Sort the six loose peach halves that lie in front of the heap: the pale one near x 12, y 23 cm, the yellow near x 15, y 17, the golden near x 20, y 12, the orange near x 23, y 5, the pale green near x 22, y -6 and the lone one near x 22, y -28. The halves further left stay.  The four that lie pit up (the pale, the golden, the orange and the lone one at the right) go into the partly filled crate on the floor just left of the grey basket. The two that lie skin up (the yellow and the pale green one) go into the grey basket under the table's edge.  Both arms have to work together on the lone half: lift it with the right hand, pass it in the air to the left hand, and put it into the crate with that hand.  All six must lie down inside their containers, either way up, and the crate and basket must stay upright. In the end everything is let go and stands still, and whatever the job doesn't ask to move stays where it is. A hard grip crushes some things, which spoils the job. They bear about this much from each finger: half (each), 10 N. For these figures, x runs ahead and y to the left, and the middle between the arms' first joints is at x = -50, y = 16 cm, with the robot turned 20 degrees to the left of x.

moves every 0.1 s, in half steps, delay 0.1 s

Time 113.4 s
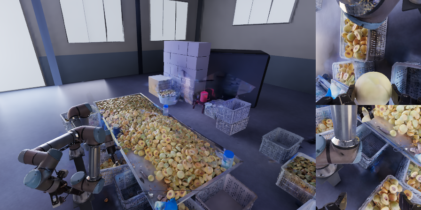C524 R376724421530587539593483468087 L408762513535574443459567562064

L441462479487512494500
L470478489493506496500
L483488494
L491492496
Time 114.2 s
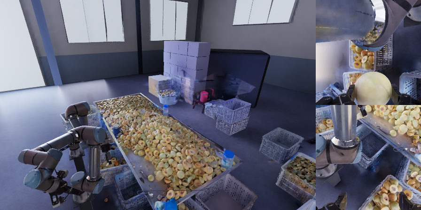C524 R376724421530587539593483468087 L401757510534570437464571560064

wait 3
L507510499504498502500
L522542500507492508500
L545590500514482521500
L571650502524470532500
L595714512534456544500
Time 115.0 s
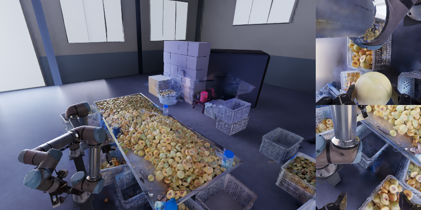C524 R376724421530587539593483468087 L404763509533574441458567561064

L610774526543444553500
L588728526537454543500
L587768541544446547500
L560700537532460534500
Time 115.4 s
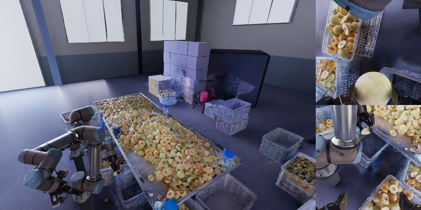C524 R376724421530587539593483468087 L416791511527588460434547559064

L563750558543452539500
L545692549532464530500
L546750574545452536500
L532696561534462526500
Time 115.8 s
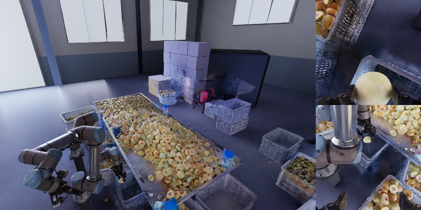C524 R376724421530587539593483468087 L423818517519596478419527551064

L527752589546452532500
L517696573537462525500
L509748603548454529500
L503690584538464522500
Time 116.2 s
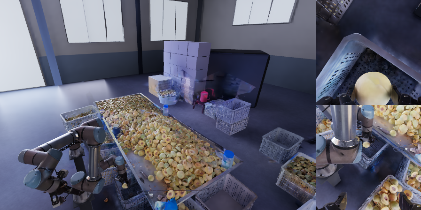C524 R376724421530587539593483468087 L426844525509600498408509539064

L493734613548458524500
L477762639556454526500
L479714617547462522500
L466728635552460522500
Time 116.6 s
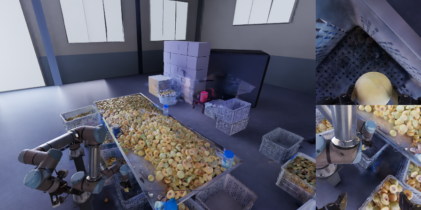C524 R376724421530587539593483468087 L425872538497598518403493522064

L454720640553462520500
L461670613542470514500
L457662613540474513500
L458638602537478512500
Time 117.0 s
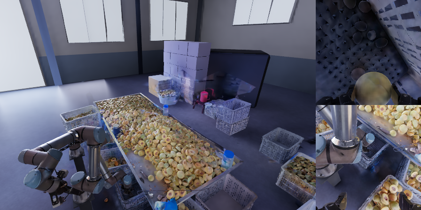C524 R376724421530587539593483468087 L421896553486592536402483506064

L462610584530482508500
L471576562521488506500
L482548540513492504500
L490526524508496502500
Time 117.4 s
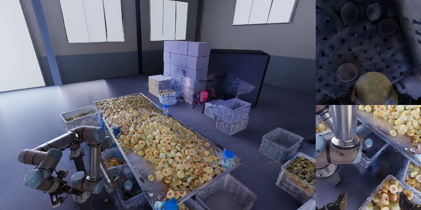C524 R376724421530587539593483468087 L417908561481587545402480497064

L496514513
L497508510
L498506508
L497504505
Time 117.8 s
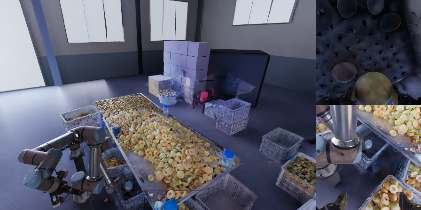C524 R376724421530587539593483468087 L416909563480586546402480496064

L498502504
hold
hold
hold
L500500500500500500510
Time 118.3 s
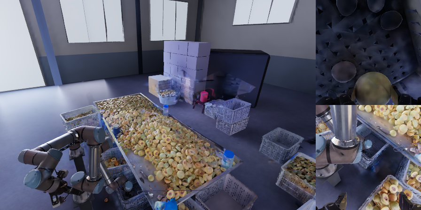C524 R376724421530587539593483468087 L416909563480586546402480496064

L500500500500500500510
L501500498500500500510
L501500498500500500510
hold
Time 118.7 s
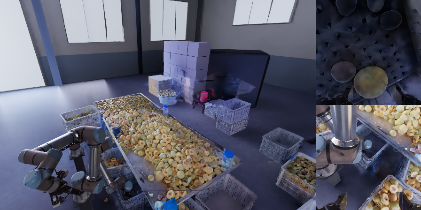C524 R376724421530587539593483468087 L416909563480586547402480496074

hold
hold
L503492495498502499500
L510470480492506498500
L520434461482514496500
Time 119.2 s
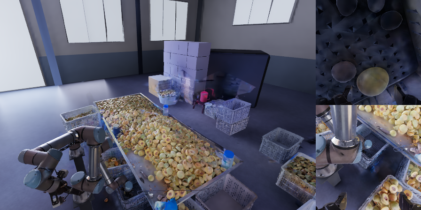C524 R376724421530587539593483468087 L416909563480586546402480496074

L530386435470522492500
L536336411459532488500
L539290392448542483500
L533246380439552478500
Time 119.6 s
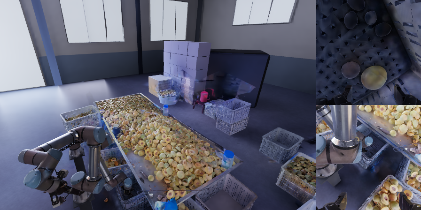C524 R376724421530587539593483468087 L420895555487592536402483508074

L522292406451544482500
L512264405449550477500
L498238410447558471500
L493286429456548476500
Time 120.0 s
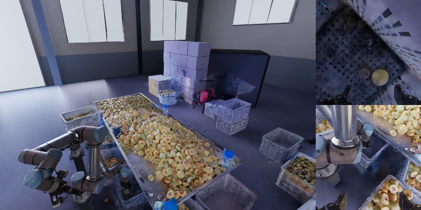C524 R376724421530587539593483468087 L423867543501599516405496530074

L480254429453556470500
L461230436450562461500
L464280451460550469500
L446256455457558461500
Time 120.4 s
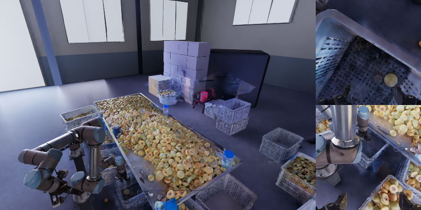C524 R376724421530587539593483468087 L421837534515599494415516550074

L429244467457562456500
L438296476467550463500
L422284486465554458500
L411288494467554454500
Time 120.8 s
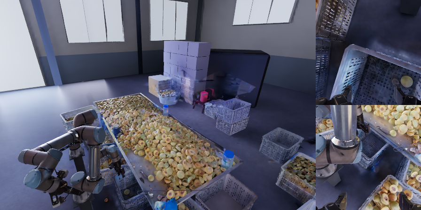C524 R376724421530587539593483468087 L414811531527593474432538563074

L403288503467554450500
L399300510471552452500
L409332512475544456500
L427376512481532466500
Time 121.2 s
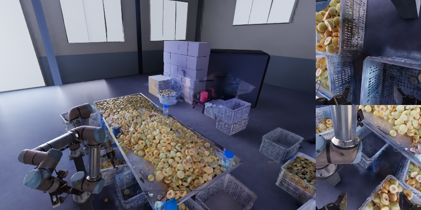C524 R376724421530587539593483468087 L403786531536582455456557569074

L451420509489522477500
L468454506494512486500
L483476503497506492500
L490488502
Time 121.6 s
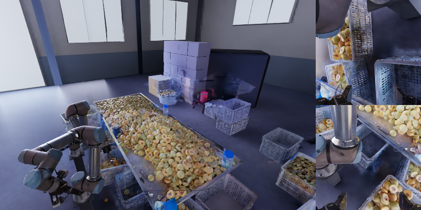C524 R376724421530587539593483468087 L398777532539576448468564570074

L494494499
L496496500
hold
hold
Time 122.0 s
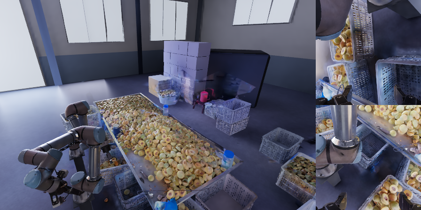C524 R376724421530587539593483468087 L397776532540575448469565570074

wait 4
L508502497
L524504492504502500500
L551506483508502497500
L584512475515502496500
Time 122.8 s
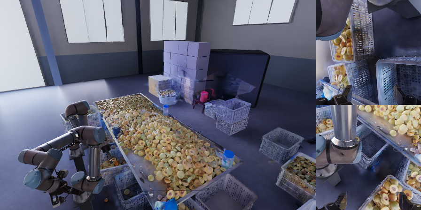C524 R376724421530587539593483468087 L398776531540576448469564570074

L617518467521502495500
L647526462528504494500
L674536457533506492500
L696546457538506490500
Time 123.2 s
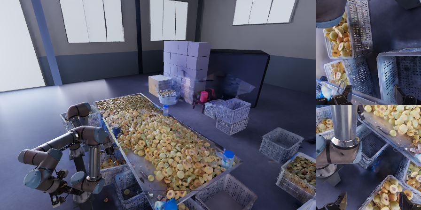C524 R376724421530587539593483468087 L412778527541579455472558576074

L709556462542508492500
L720566467547510492500
L722576477548512493500
L719584487549514496500
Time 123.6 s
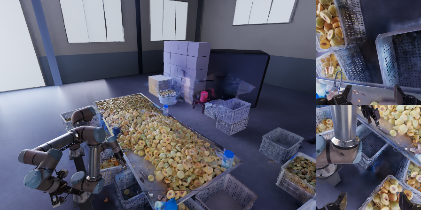C524 R376724421530587539593483468087 L438785522543585468477544587074

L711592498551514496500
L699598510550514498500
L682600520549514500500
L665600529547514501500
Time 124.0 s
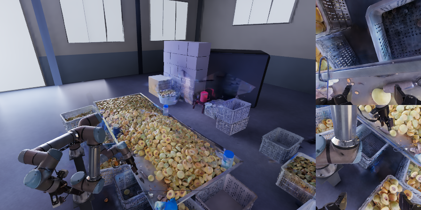C524 R376724421530587539593483468087 L463796522543589484483526595074

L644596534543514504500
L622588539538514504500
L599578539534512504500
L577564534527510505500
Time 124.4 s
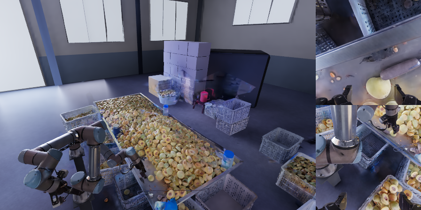C524 R376724421530587539593483468087 L479806525541591497489509599074

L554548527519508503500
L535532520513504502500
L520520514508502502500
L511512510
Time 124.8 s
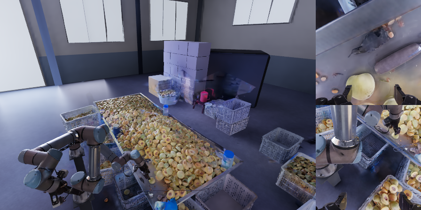C524 R376724421530587539593483468087 L485811528540592503492501600074

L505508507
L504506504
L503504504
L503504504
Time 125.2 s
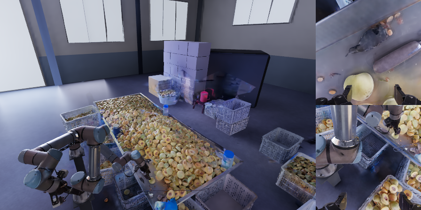C524 R376724421530587539593483468087 L486812528540592504492500600074

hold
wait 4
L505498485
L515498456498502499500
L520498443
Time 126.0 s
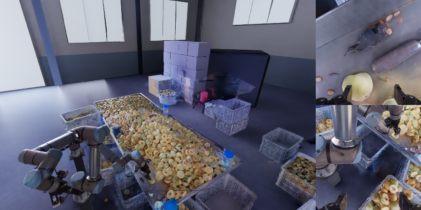C524 R376724421530587539593483468087 L487812528540592504491499600074

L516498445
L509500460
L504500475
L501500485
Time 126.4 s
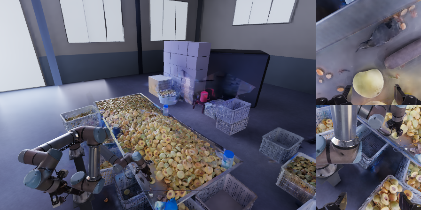C524 R376724421530587539593483468087 L489812523540592503492500600074

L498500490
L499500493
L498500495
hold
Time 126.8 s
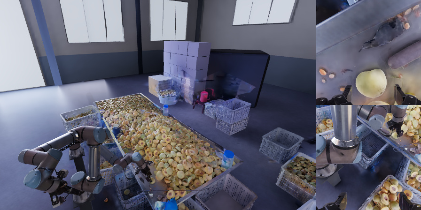C524 R376724421530587539593483468087 L489812522540592503492500600074

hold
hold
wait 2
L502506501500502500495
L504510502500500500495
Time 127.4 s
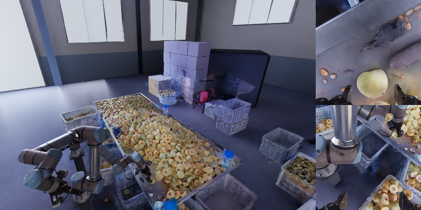C524 R376724421530587539593483468087 L489812521540592503492500600074

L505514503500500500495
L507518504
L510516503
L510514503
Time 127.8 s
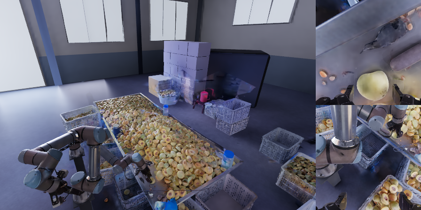C524 R376724421530587539593483468087 L489814521540592503493500600068

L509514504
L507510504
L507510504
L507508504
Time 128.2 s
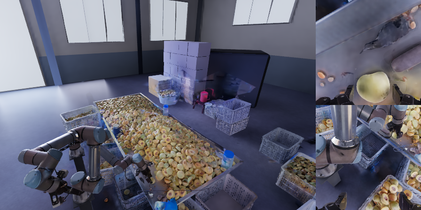C524 R376724421530587539593483468087 L490816521540592503493500600068

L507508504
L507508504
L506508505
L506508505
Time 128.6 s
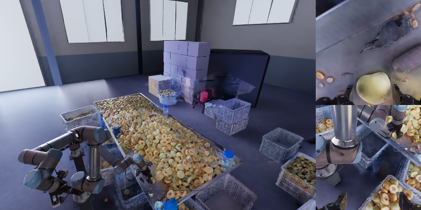C524 R376724421530587539593483468087 L490817521540592503493500600068

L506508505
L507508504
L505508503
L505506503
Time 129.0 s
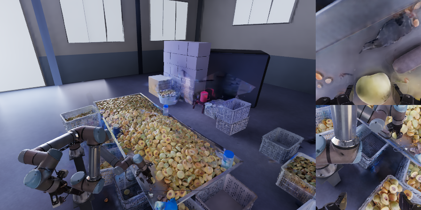C524 R376724421530587539593483468087 L491818521540592503493500600068

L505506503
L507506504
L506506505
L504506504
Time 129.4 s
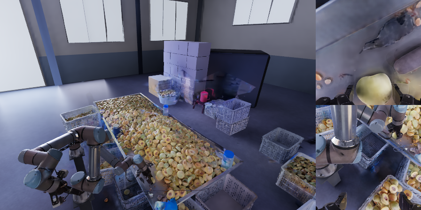C524 R376724421530587539593483468087 L491818521540592503493500600068

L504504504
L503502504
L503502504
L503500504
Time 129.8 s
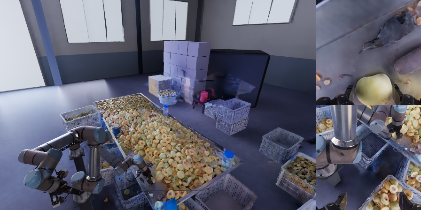C524 R376724421530587539593483468087 L491819521540592503492500600068

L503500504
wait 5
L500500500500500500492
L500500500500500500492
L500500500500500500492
